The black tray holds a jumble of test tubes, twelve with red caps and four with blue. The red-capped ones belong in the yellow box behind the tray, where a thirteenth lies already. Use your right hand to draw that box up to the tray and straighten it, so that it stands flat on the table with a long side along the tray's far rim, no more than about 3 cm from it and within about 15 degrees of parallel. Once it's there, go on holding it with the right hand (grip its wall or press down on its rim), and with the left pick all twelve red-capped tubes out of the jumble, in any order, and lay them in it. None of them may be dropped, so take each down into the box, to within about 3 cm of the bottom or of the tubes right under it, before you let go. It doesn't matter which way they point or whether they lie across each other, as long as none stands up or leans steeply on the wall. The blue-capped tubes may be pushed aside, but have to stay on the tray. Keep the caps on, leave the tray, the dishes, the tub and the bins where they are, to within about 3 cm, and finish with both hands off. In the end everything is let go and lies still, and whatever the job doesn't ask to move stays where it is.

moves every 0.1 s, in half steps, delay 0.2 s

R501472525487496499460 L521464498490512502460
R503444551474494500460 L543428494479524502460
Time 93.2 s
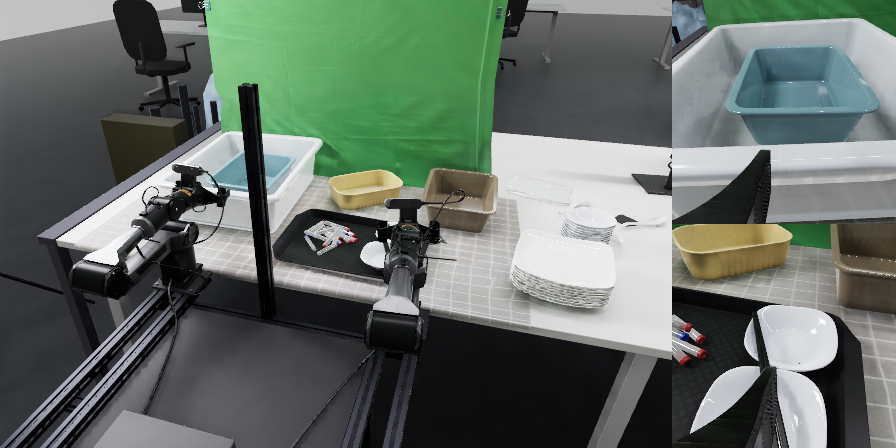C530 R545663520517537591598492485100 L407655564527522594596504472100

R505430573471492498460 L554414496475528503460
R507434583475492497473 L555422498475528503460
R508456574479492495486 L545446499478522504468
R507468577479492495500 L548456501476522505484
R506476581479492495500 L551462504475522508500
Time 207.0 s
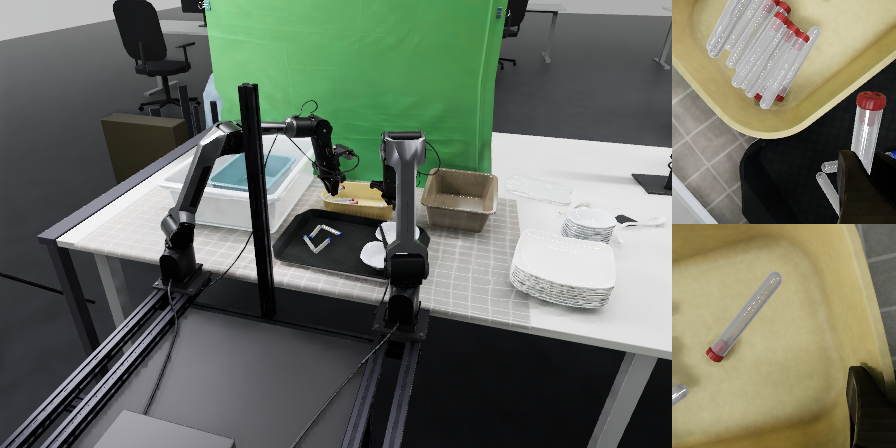C530 R543685590510594532589506455008 L496669587519597515558501418010

L509502578517532500500
L508504559513528501500
L508528548511530506500
L512548541507534512500
L512572530506538515500
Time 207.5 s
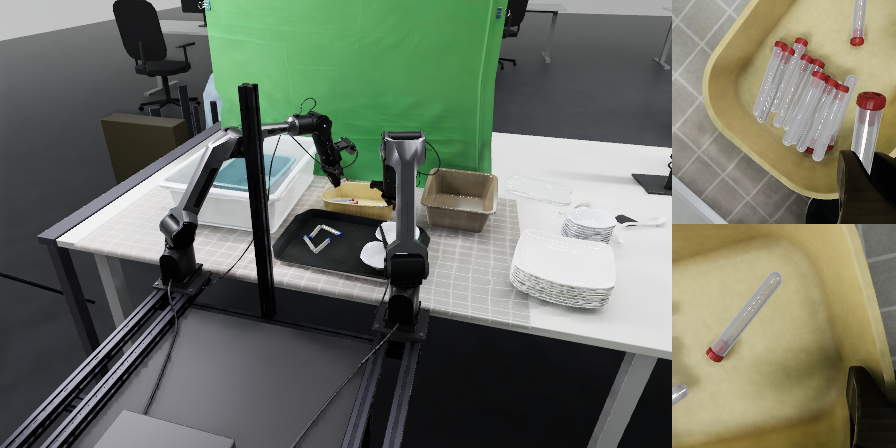C530 R543685590510594532589506455008 L497670601523595519541508409010

L510584520504538516500
L506568510503528512500
L511552511504518505500
L514542514506512500500
L511526513507508495511
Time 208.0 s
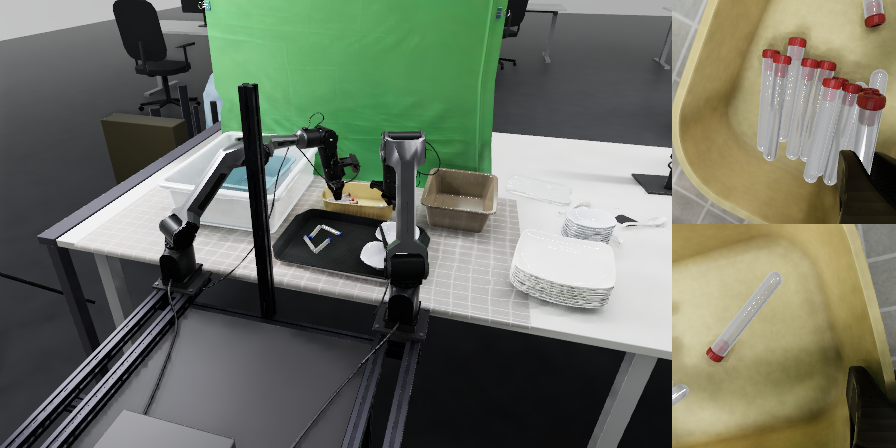C530 R543685590510594532589506455008 L499685603517597514518511402010

L508514510505504496511
L506478500505502496507
L507444491506500493500
L506436489506500493500
L510422483507500491500
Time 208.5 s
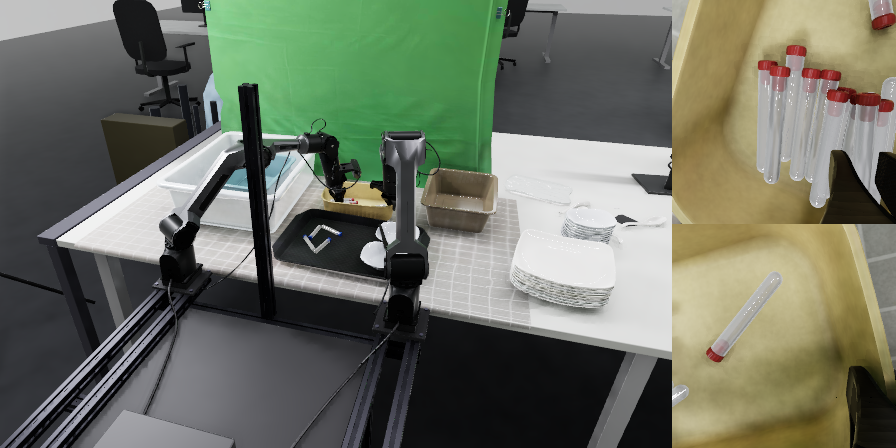C530 R543685590510594532589506455008 L500686605519597516516514402020

L516418476508500488500
L518420474508500488500
R500500500500500500525 L518416474510500487500
R500500500500500500525 L517418472509500490500
R500498500500500500515 L516424474509500490500
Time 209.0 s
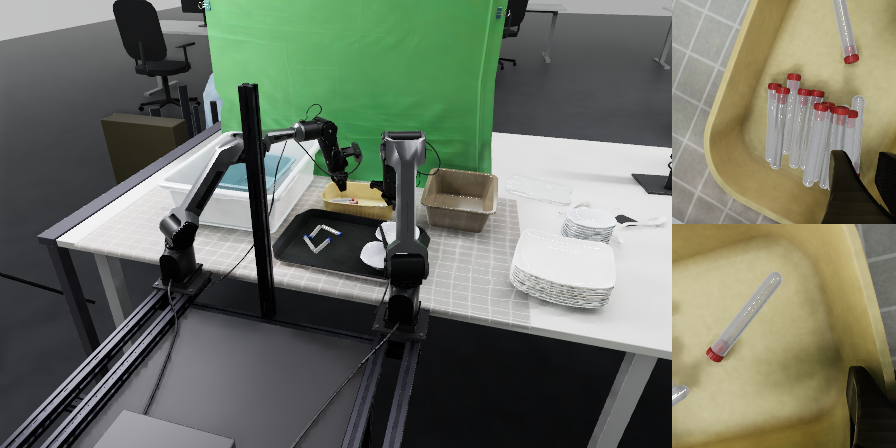C530 R543685590510594532589506455016 L504670601528594522517517403020

L509446484506500493500
R500496500 L503468492505498496500
R498476494 L499484498
R497454488 L499490498
R496430484 L499490498
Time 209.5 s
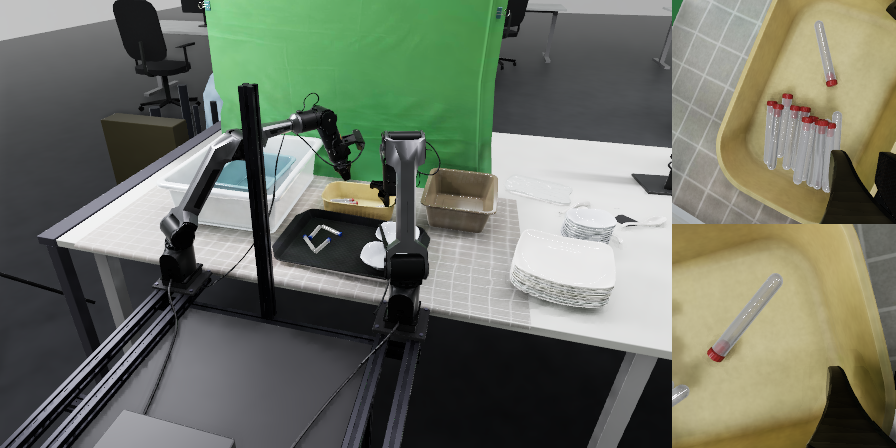C530 R543685590510594532589505455031 L506662598532592524518519403020

R493418483 L499492498
R492422484 L499492498
R492434486 L500496500
R493446488
R494456490
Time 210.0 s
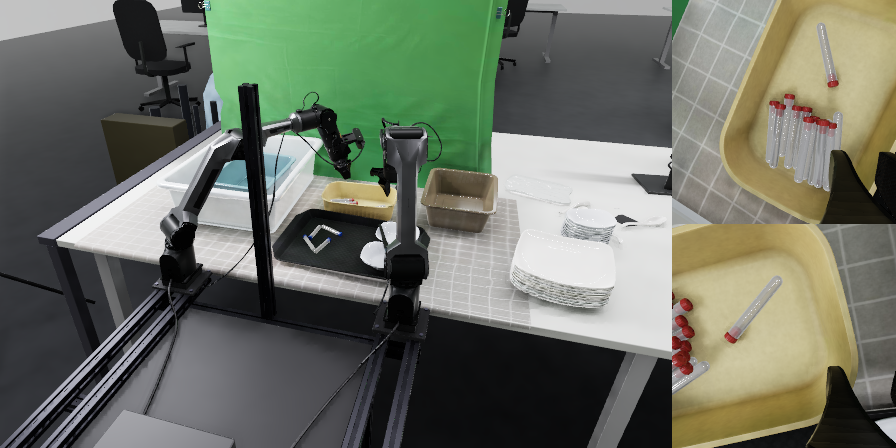C530 R542671587511594532589505455031 L506660598532591525518520404020

R494464491
R495470493
R493474494
R494476496
R494476496
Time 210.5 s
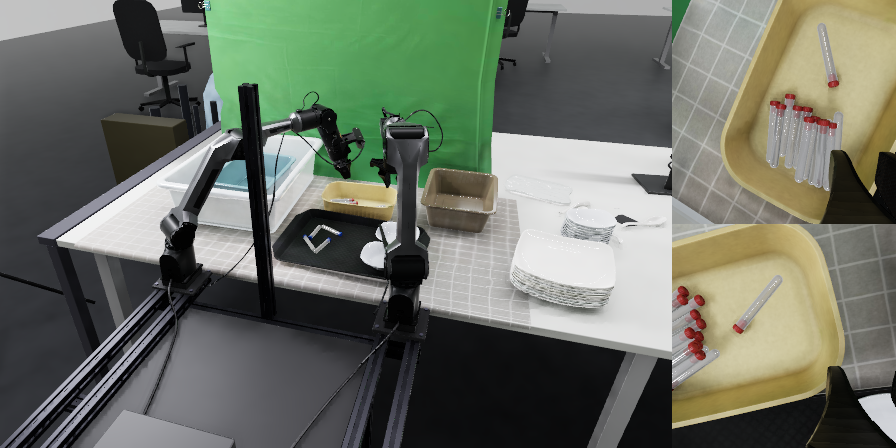C530 R542664585511594532589505455031 L506660598532591525518520404020

R495476498
R495478498
R495484498
R496490500
R496494500
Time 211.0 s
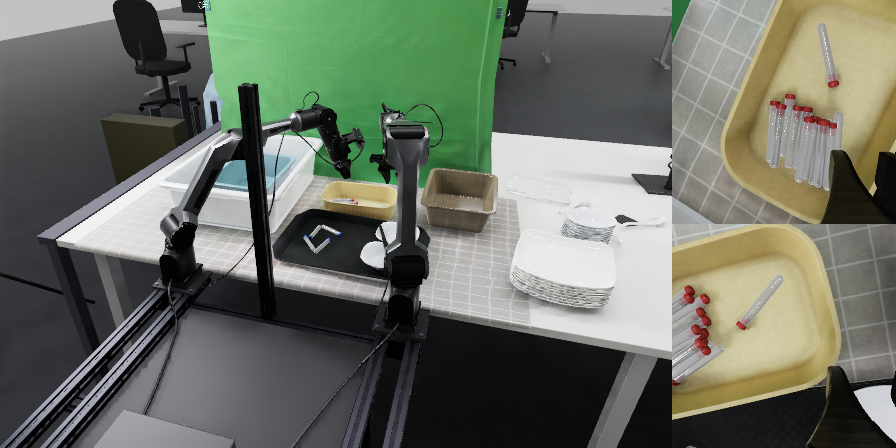C530 R542661584511594532589505455031 L506660598532591525518520404020

R498494501
R496494501
R496494501
R498496501
hold
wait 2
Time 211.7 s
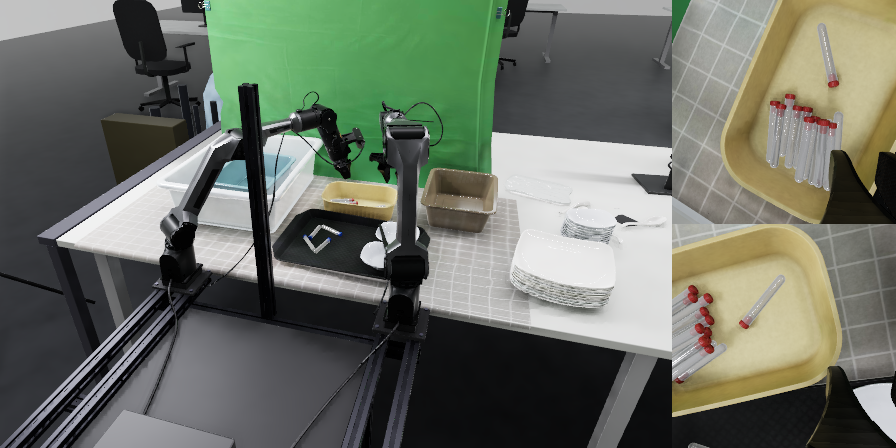C530 R541660584510594532589505455031 L506660598532591525518520404020

hold
hold
hold
hold
hold
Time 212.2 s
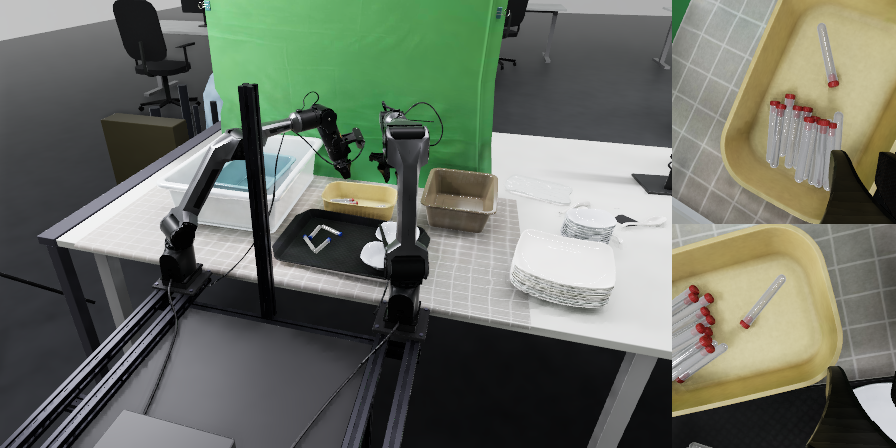C530 R541660584510594532589505455031 L506660598532591525518520404020

hold
hold
hold
hold
hold
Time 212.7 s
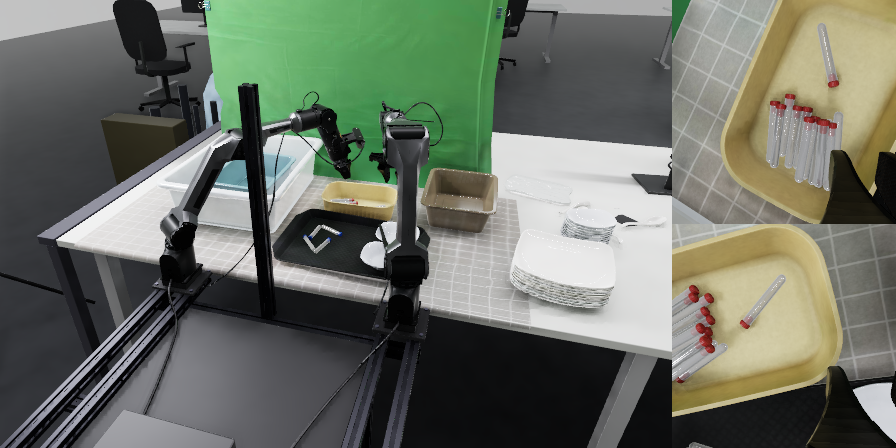C530 R541660584510594532589505455031 L506660598532591525518520404020

hold
hold
hold
hold
hold
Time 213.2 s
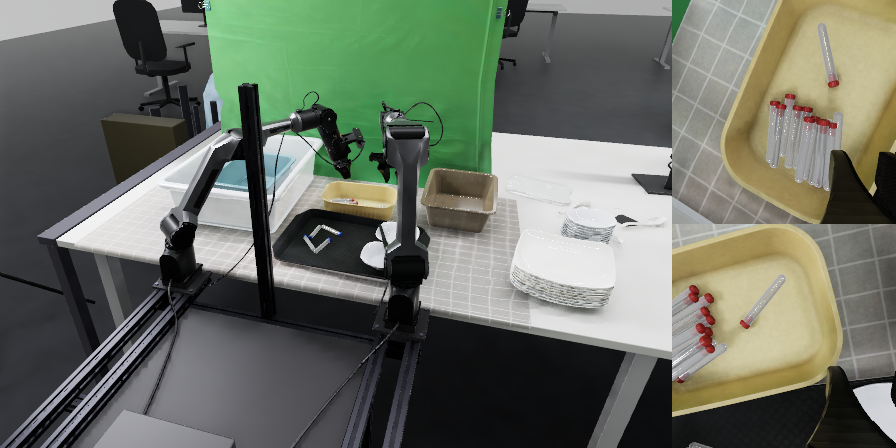C530 R541660584510594532589505455031 L506660598532591525518520404020

done
